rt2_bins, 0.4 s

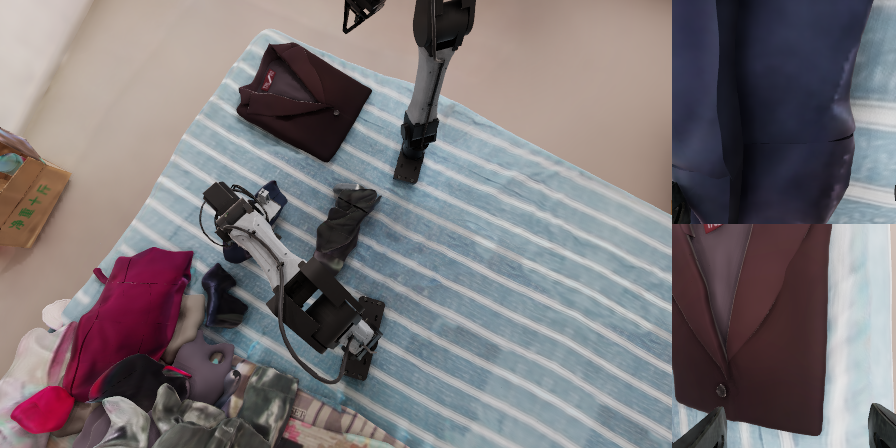R 258 -502 367, 41 31 -86, -22 -88 -42, 69. L 354 111 260, 21 6 -98, -95 23 -19, 98. Camera 99 181 1073, 6 -20 -98, -96 -29 0

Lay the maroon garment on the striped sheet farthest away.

0 128 128 128 128 128 128 74 149 146 153 125 90 161 0
